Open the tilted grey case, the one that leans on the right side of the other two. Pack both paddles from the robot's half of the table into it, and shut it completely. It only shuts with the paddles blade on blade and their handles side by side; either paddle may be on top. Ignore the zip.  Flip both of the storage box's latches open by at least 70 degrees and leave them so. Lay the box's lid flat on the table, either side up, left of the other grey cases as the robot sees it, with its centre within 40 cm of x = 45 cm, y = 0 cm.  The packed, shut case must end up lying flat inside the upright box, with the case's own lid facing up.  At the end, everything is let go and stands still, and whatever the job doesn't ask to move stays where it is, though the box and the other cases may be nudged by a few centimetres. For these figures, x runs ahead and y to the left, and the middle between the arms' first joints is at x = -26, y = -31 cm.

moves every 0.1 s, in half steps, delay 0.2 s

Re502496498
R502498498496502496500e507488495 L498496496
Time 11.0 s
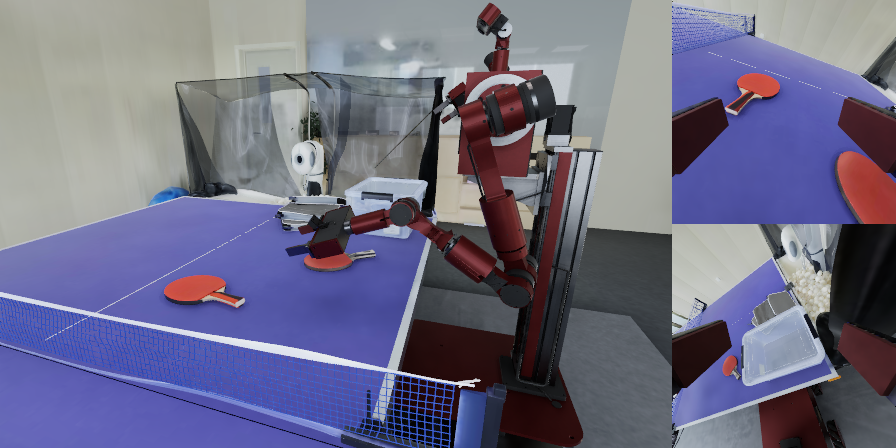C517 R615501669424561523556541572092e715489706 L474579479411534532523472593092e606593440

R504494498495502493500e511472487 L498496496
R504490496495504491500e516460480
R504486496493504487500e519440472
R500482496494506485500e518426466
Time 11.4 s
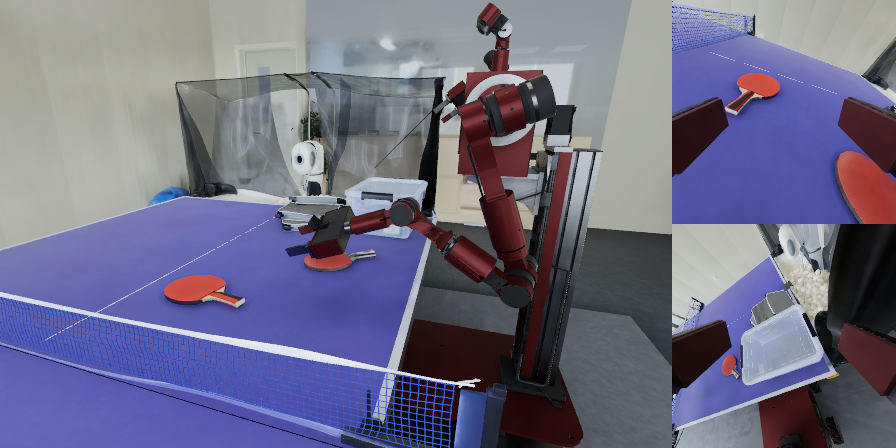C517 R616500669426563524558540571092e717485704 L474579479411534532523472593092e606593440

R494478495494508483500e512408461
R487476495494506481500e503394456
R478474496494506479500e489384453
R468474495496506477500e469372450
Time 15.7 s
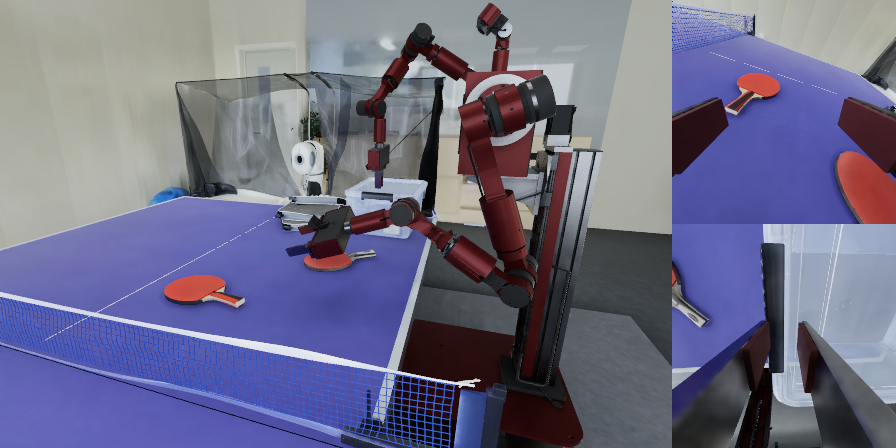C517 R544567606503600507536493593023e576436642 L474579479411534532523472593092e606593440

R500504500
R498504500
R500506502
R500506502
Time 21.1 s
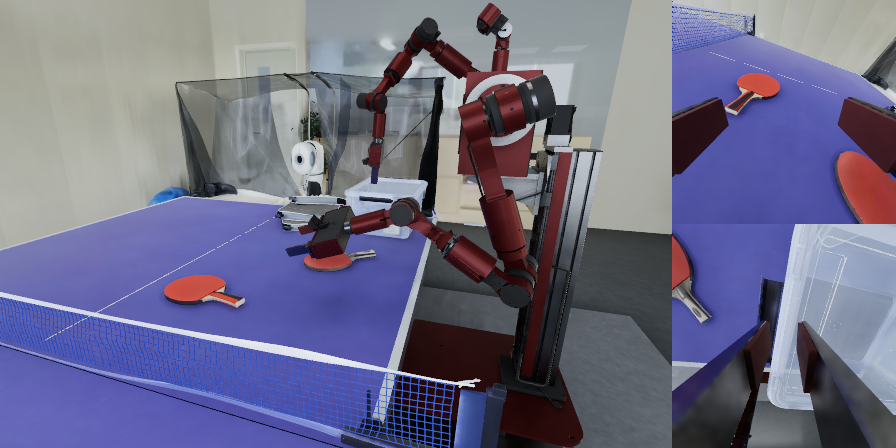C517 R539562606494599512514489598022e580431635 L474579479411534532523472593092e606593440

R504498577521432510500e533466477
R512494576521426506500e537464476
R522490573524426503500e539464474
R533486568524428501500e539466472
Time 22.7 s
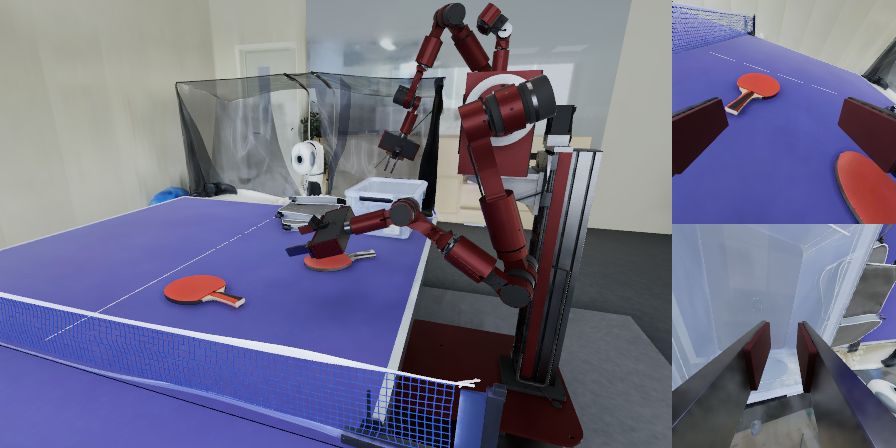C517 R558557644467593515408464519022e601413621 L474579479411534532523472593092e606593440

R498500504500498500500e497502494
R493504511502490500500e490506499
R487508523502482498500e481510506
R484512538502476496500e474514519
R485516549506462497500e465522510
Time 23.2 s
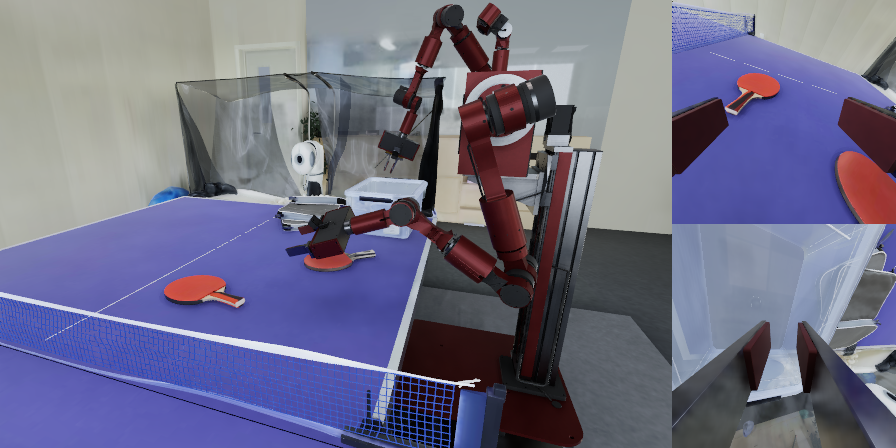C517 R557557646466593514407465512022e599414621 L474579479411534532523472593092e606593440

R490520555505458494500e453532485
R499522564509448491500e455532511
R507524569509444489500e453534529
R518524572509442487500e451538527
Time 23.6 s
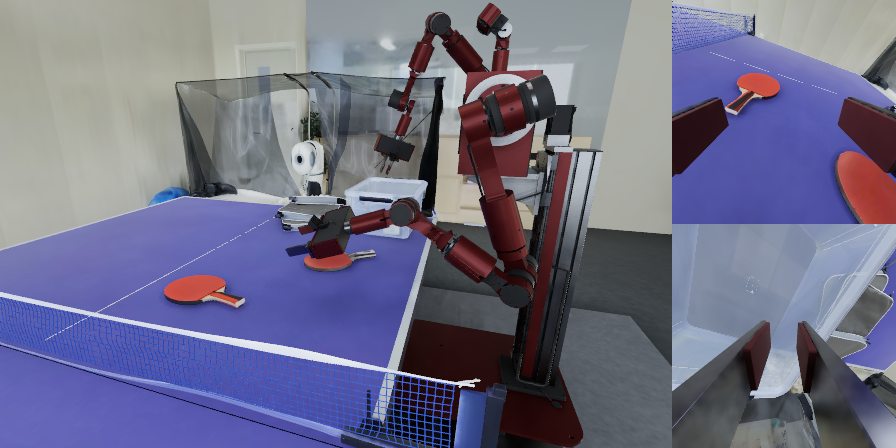C517 R555561656467594508407468483022e593418625 L474579479411534532523472593092e606593440

R532522574508440485500e451542525
R543518569506442483500e453542523
R553516568506442481500e455544523
R558510563504446480500e460544520
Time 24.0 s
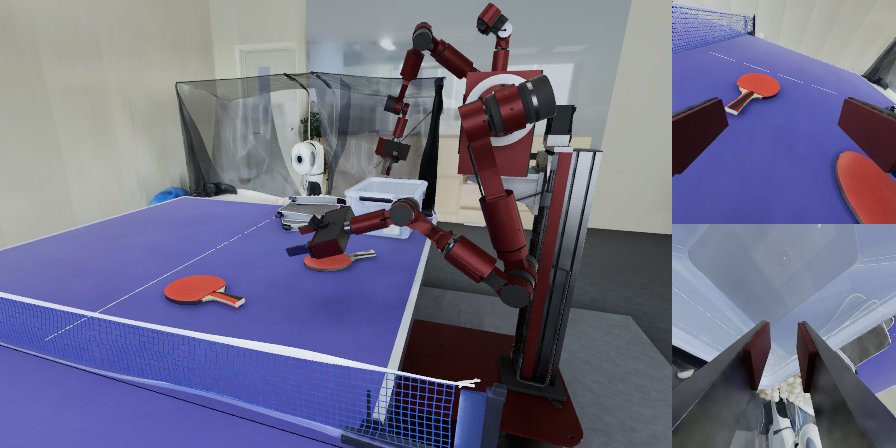C517 R560565673476597500425481437022e582427631 L474579479411534532523472593092e606593440

R560506555502450480500e464542518
R557502546500456480500e468538515
R550498538498466484500e474532513
R537496526497476488500e481524510
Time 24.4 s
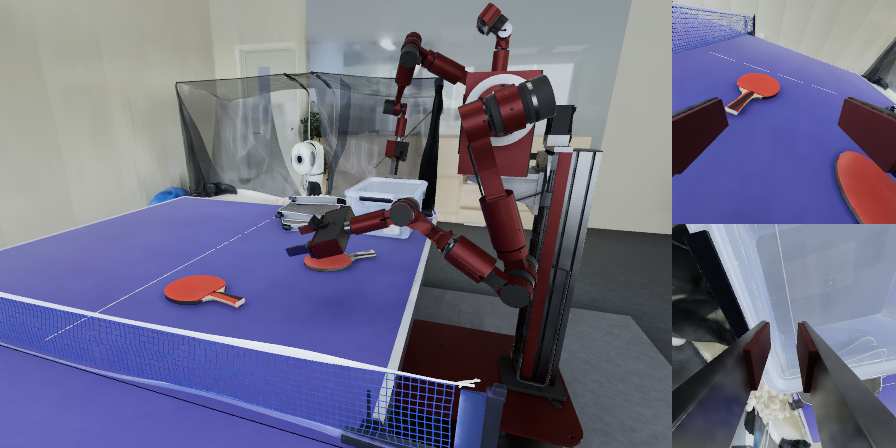C517 R571566684489599496449491415022e575434634 L474579479411534532523472593092e606593440

R523498515499486492500e489514505
R510500505500494498500e496506502
hold
hold
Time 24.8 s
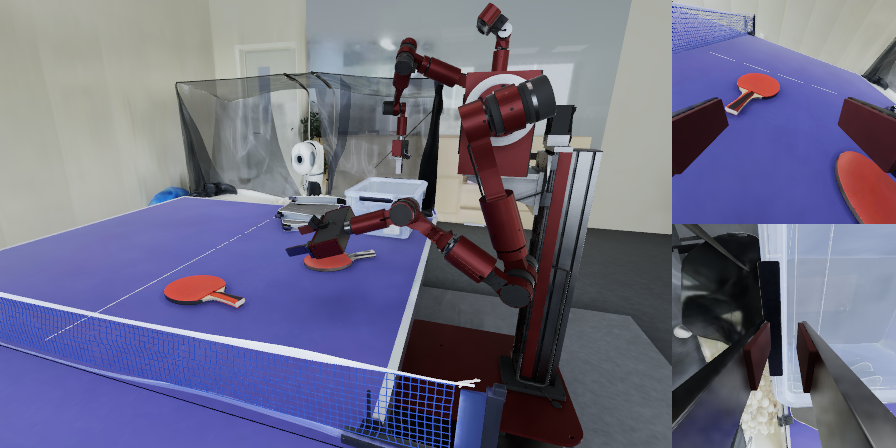C517 R577566688497600494462493408022e571439636 L474579479411534532523472593092e606593440

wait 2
R498502500
R498504500
R498504500
R498504502
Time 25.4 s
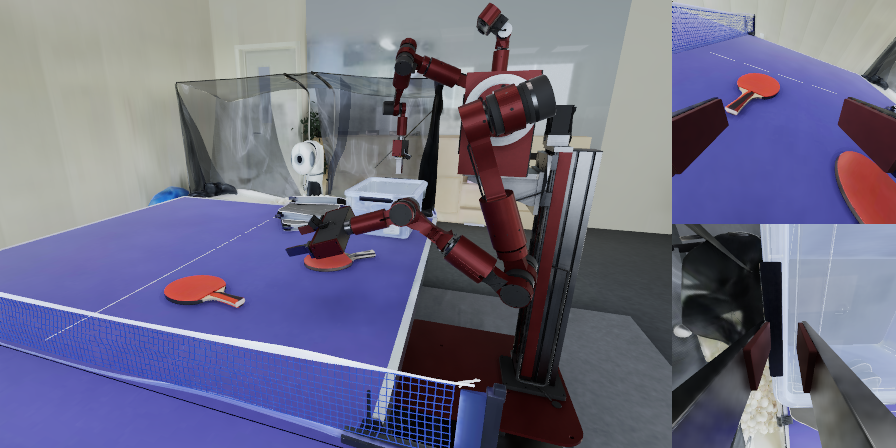C517 R578566688497600494463493408022e571439636 L474579479411534532523472593092e606593440

R498504502
R498504500
R496506500
R496506502
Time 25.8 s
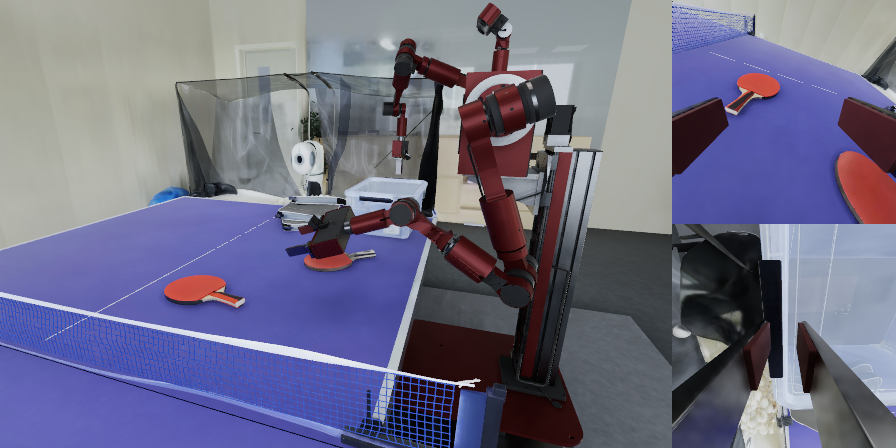C517 R578567688497600493463493408022e571440636 L474579479411534532523472593092e606593440

R498504502
R498504500
R498504500
R498504502
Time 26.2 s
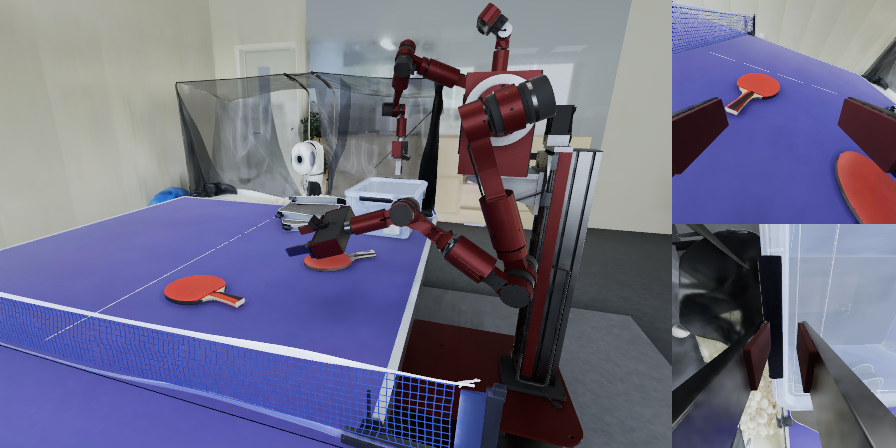C517 R577568689497600493463493408022e570440637 L474579479411534532523472593092e606593440

R496504502
R496504500
R498506500
R498506500
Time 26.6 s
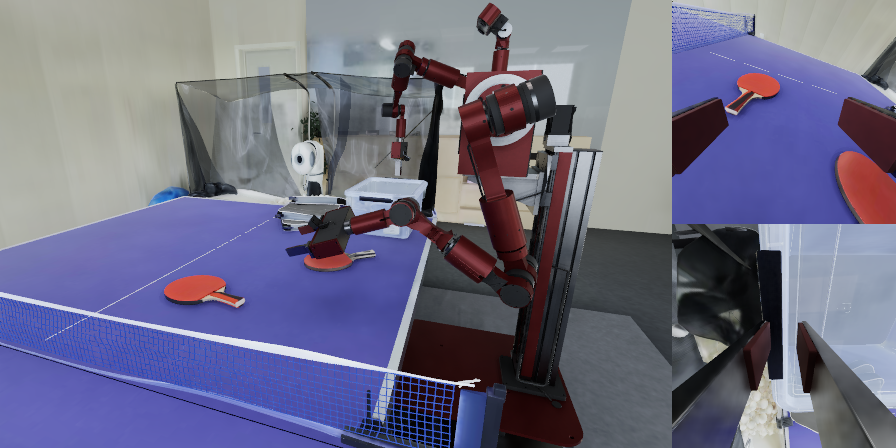C517 R577568689497600493463493407022e570441637 L474579479411534532523472593092e606593440

R498504500
R500504502
R500504502
R500506500
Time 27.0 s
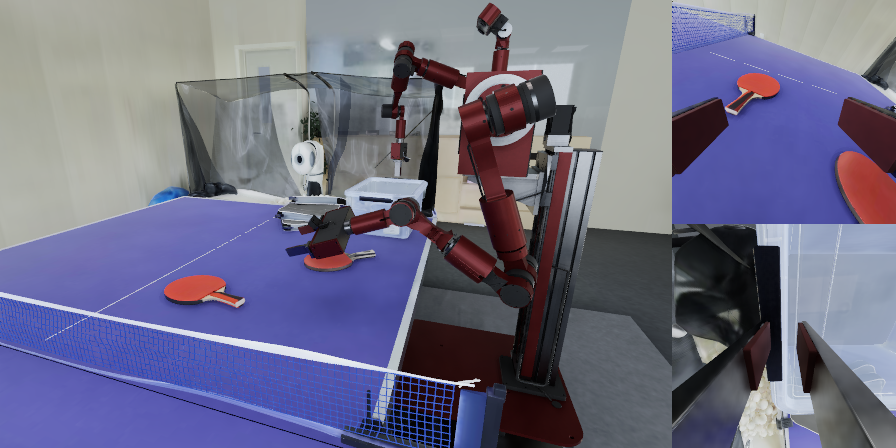C517 R576569689497600493463493408022e570442637 L474579479411534532523472593092e606593440

R498504500
R500502500
R500504500
R500504500
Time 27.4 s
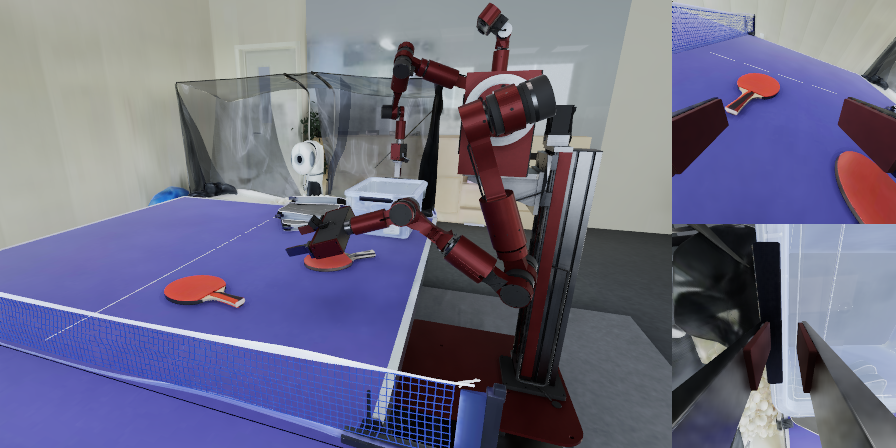C517 R576570689497600493462493408022e569442638 L474579479411534532523472593092e606593440

R500504500
R500506500
R500504500
R498502500
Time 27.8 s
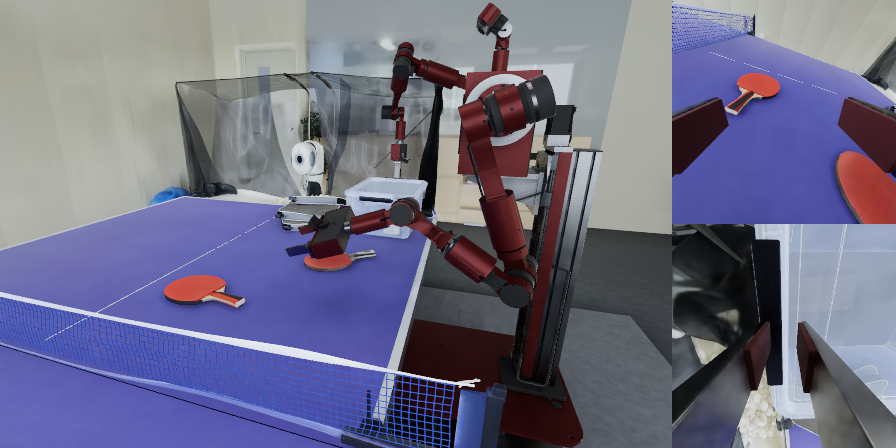C517 R576571689497600494462493408022e569442638 L474579479411534532523472593092e606593440

R498504500
hold
R500504500
R500504500
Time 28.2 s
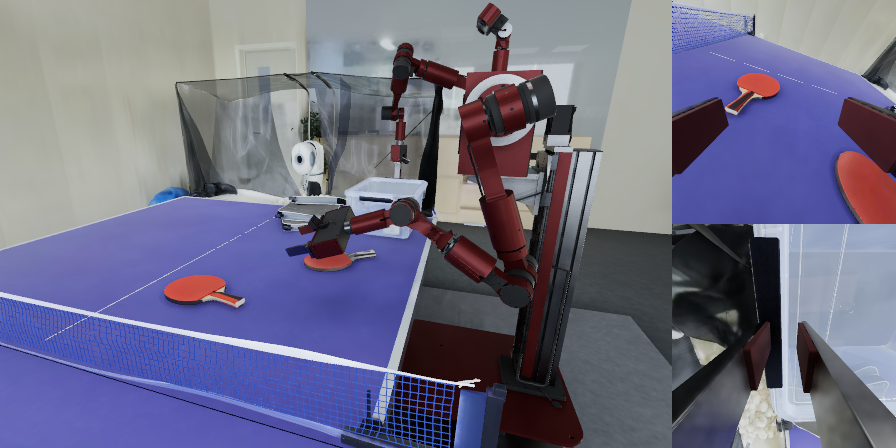C517 R576572689497600493462493408022e569443638 L474579479411534532523472593092e606593440

R500500500
R500500500
R500500500
R500496500
R500496498
hold
R501502506
R504504515
R510502521
R509500525
R508500521
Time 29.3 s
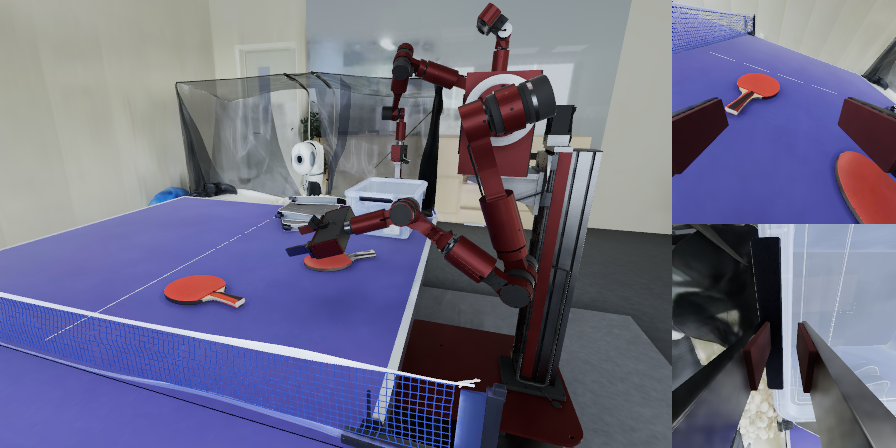C517 R577572691497600493462493408022e569443641 L474579479411534532523472593092e606593440

R508502521
R509502525
R510502521
R508506519
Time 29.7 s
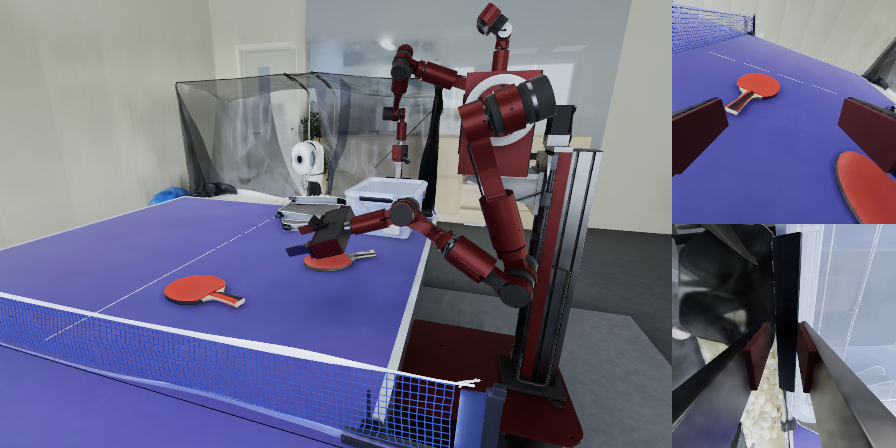C517 R579572695497600493462492408022e569443645 L474579479411534532523472593092e606593440

R508510519
R508514519
R508516519
R506514517
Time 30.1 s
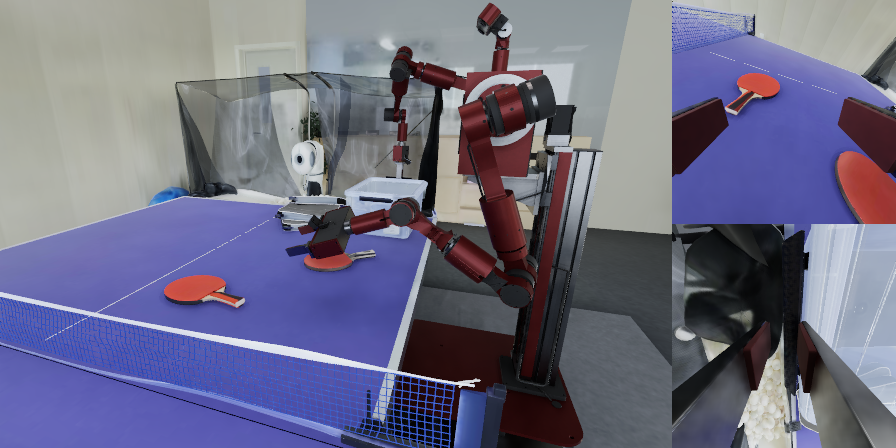C517 R580574698497600493462492408022e570444650 L474579479411534532523472593092e606593440

R505512513
R503486508
R502458504
R477432485500500500519
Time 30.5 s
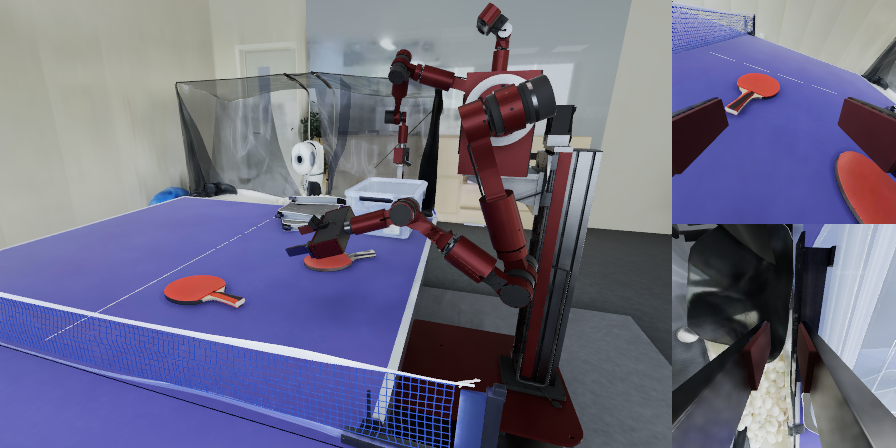C517 R582576701497600493462492408022e570445652 L474579479411534532523472593092e606593440

R454418463500500500519
R467450474500498500505
R491488493
R500500500
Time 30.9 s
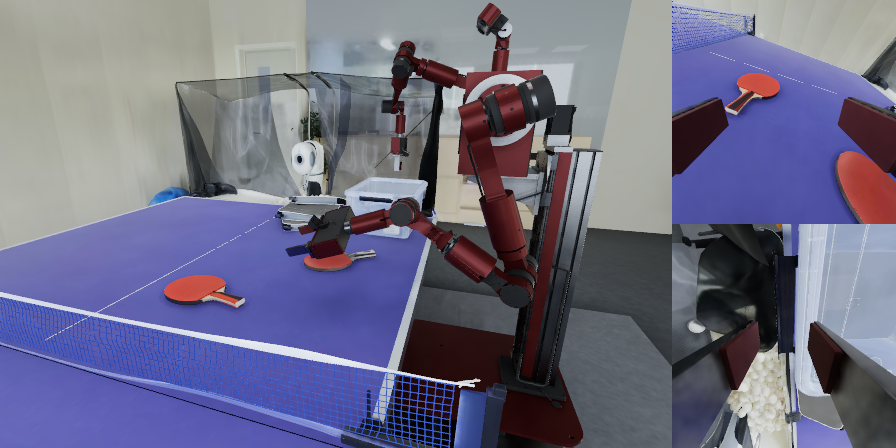C517 R576562697497600493462492408041e571440643 L474579479411534532523472593092e606593440

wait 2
L500502498e500500498
L501504494e499500488
L499508488498500498500e497498474
L500514480498502496500e494498459
L501518474498502496500e496494445
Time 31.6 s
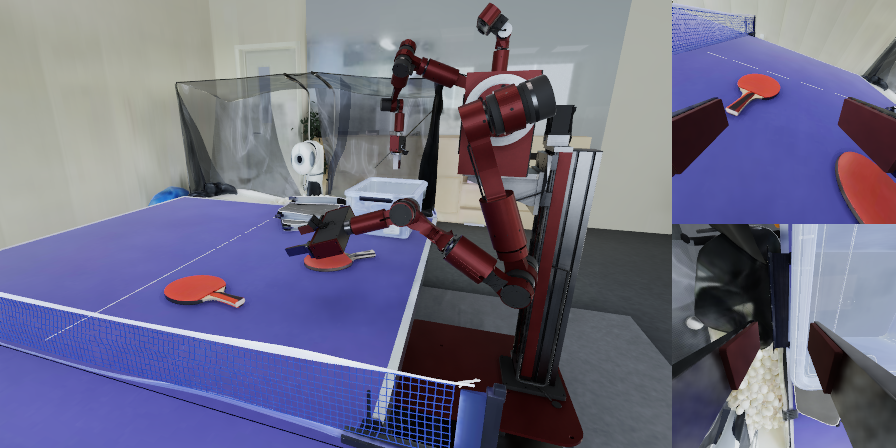C517 R576562697497600493463492408041e571439641 L474579478411534532523472593092e606593438

L501520468496500496500e495492433
L500522462497502494500e492488423
L499522456497502494500e487482412
L499520450495502493500e484474404
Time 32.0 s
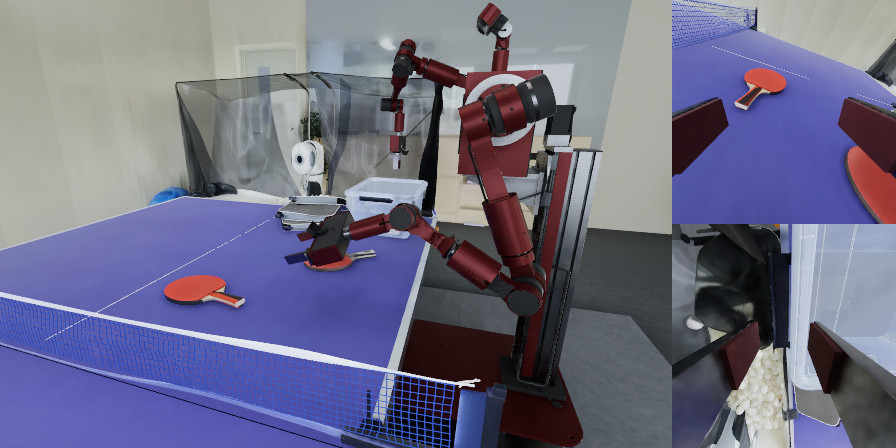C517 R576562697497600493463492408041e571439641 L474583472413537532522472593092e605591426

L500518446493502491500e481466397
L496516441495502489500e476458393
L493512439495502491500e472448388
L491506439495500491500e466438386
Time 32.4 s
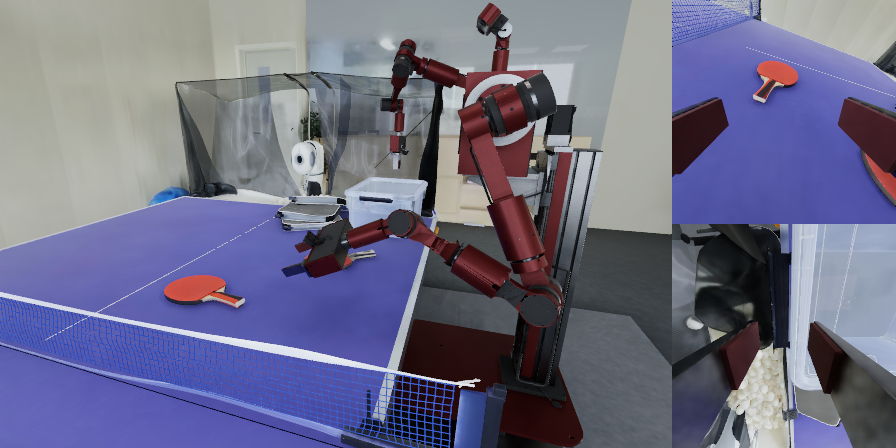C517 R576562697497600493463492408041e571439641 L474587460416544532521473594092e600584403

L489500438493500489500e458426387
L486494440493502489500e452416390
L482488444493502489500e445404395
L479482451493502489500e438394403
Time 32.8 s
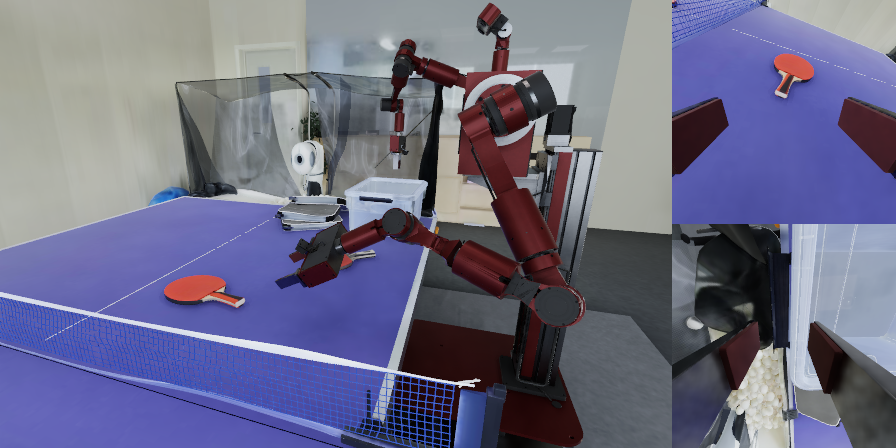C517 R576562697497600493463492408041e571439641 L471587446420552530519475595092e592569381

L476474459493502489500e431386414
L475468469495500489500e424376425
L472464481495500489500e416370439
L471460493493502489500e410366456
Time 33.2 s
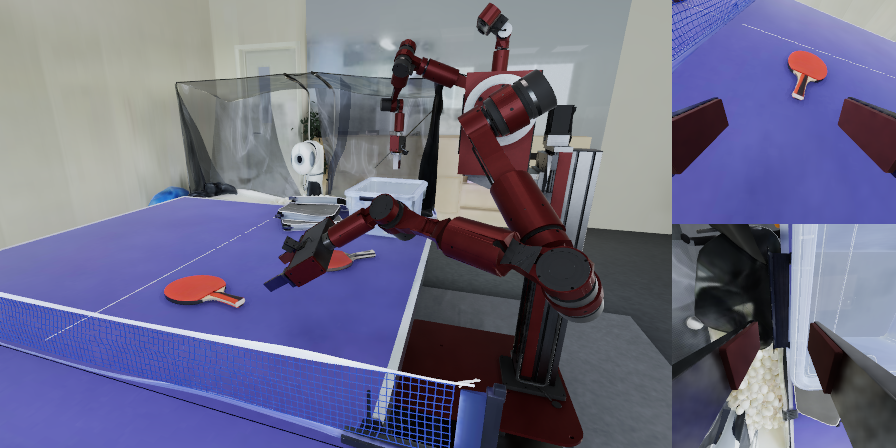C517 R576562697497600493463492408041e571439641 L467583438424558528517476596092e580549364

L469458507495502489500e405362471
L470458521495504489500e401362489
L474460535495504489500e398364509
L476462552497502490500e396368527
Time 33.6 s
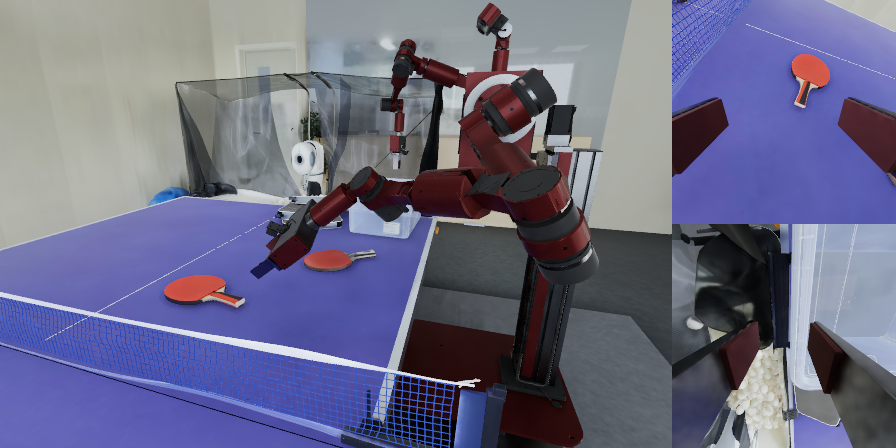C517 R576562697497600493463492408041e571439641 L461575438429565527515477596092e561521356

L483468567497504488500e395372545
L491476582497506488500e397382563
L494476590497504488500e399388577
L505486601497504488500e403398594
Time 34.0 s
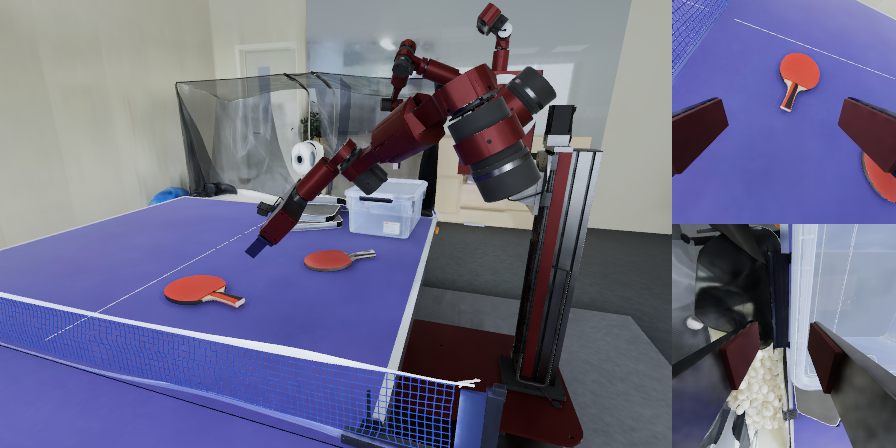C517 R576562697497600493463492408041e571439641 L457568449435572527514477596092e539494362

L514494608498504486500e412412603
L526502613498506486500e419422616
L538510617500504486500e426432623
L548518616498506484500e436444628
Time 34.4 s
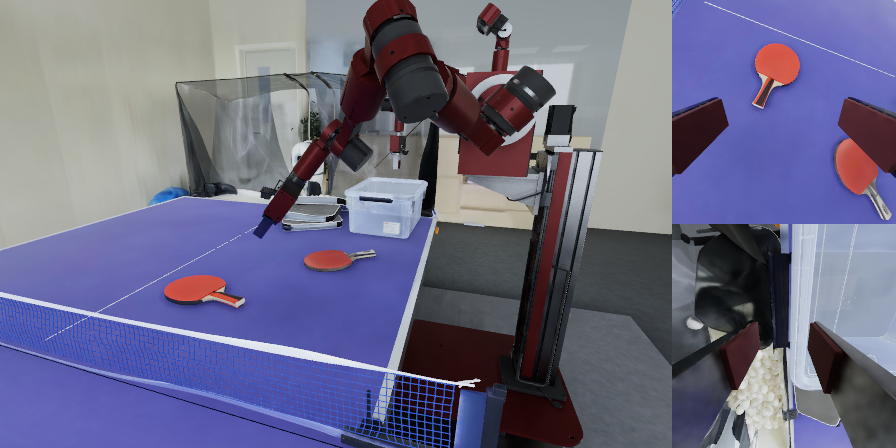C517 R576562697497600493463492408041e571439641 L458564470443578527514477596092e520474382

L556524615498506484500e443454633
L566530610498504484500e453464636
L575534605496504483500e461474633
L580538597496504483500e472484630
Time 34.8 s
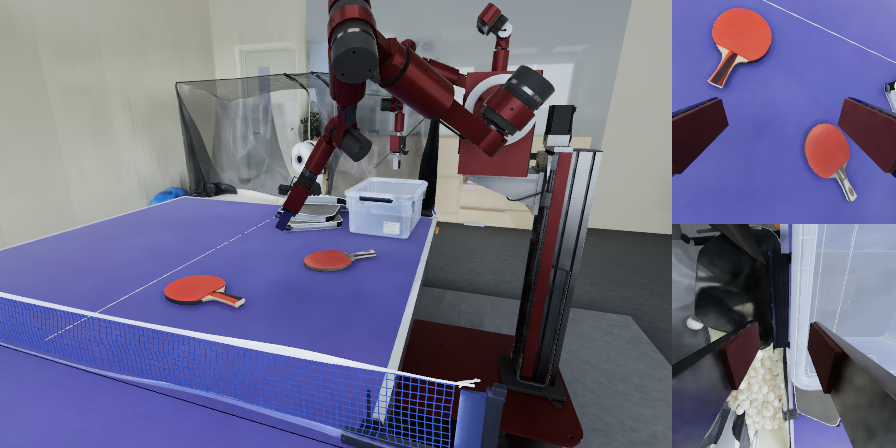C517 R576562697497600493463492408041e571439641 L468568494453584528513475596092e507462409

L585540590498502484500e480490625
L586538580498502484500e487494617
L587538572496504485500e494500610
L586536562495502487500e499504602
